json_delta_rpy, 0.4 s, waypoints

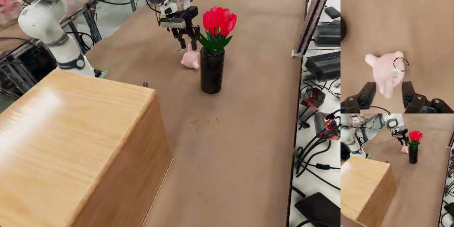R 490 301 98, 14 2 -99, -98 15 -14, 43. Camera 846 -529 652, -36 56 -75, 90 42 -12

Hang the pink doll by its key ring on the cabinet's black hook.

{"arm": {"position": {"x": 4.2, "y": 2.2, "z": -4.9}, "rotation": {"roll": 0.1, "pitch": -0.1, "yaw": 0.0}}}
